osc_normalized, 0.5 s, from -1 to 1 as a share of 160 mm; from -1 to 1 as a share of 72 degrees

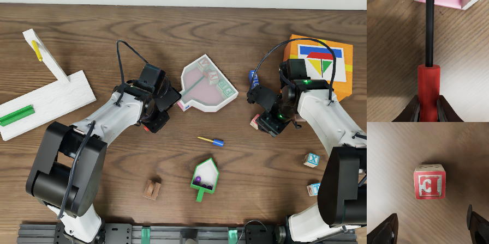R 321 -226 64, 8 8 -99, 75 -66 1, 59. L 334 98 34, 16 -16 -97, -70 -71 0, 16. Camera 27 30 892, 33 -1 -95, 1 -100 2

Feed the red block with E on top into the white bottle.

[-0.002, -0.008, -0.004, 0.001, 0.004, -0.003, -0.22, 0.003, -0.001, -0.003, 0.000, 0.000, 0.000, 1.00]
